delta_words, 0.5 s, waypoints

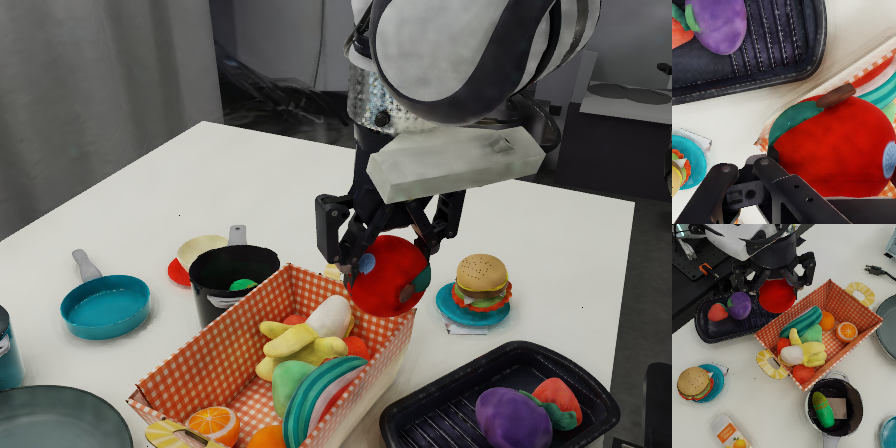R 49 372 515, -3 100 0, -92 -2 -39, 71. Camera 556, 0 52 86, 100 0 0

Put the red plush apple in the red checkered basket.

R left 103 down 19 near 9 ccw 4 tipright 2 close 40
